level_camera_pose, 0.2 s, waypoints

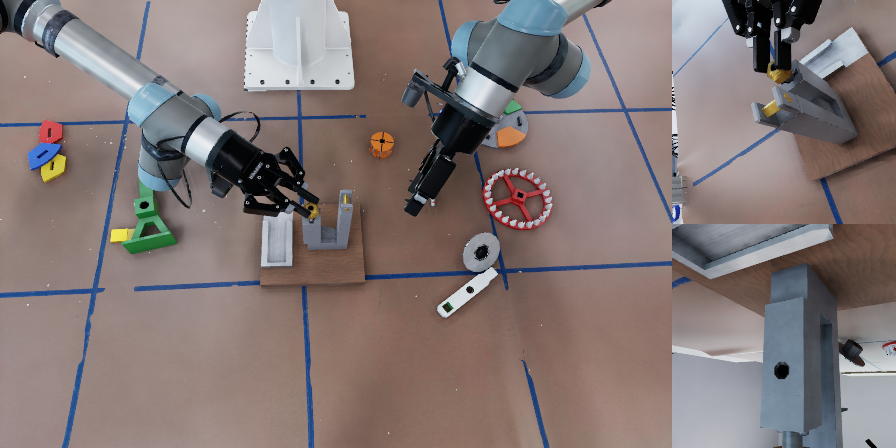R -20 638 338, 85 25 -46, 47 1 88, 26. L 146 604 328, -41 76 -50, 25 62 74, 88. Camera 804, 4 90 43, 100 -4 0
R495660335585525454547501588026 L537651332459576450525562574088

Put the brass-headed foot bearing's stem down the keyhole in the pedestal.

R495660335585526454547501588000 L537651332459576450525562574087
